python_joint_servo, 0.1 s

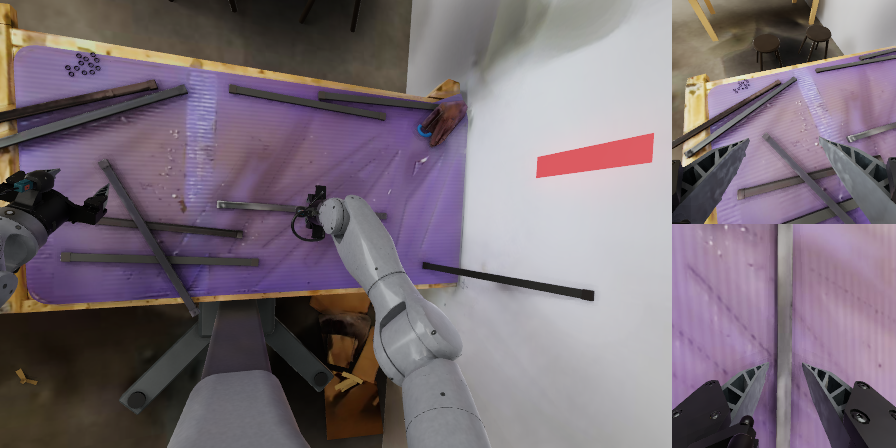R joints -67 -72 33 -34 -24 3 34, 340 -182 26, 11 17 -98, 99 -3 10, 39. L joints 96 -26 -53 -99 -62 20 11, 367 292 236, 56 -16 -81, -27 -96 1, 83. Camera 308 4 967, -1 -28 -96, 3 -96 28
right.servo_j([-1.161, -1.251, 0.569, -0.587, -0.413, 0.058, 0.598])
right.gripper.move(0.039)
left.servo_j([1.675, -0.462, -0.926, -1.729, -1.081, 0.352, 0.195])
left.gripper.move(0.083)

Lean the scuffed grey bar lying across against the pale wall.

right.servo_j([-1.142, -1.296, 0.563, -0.502, -0.418, 0.026, 0.577])
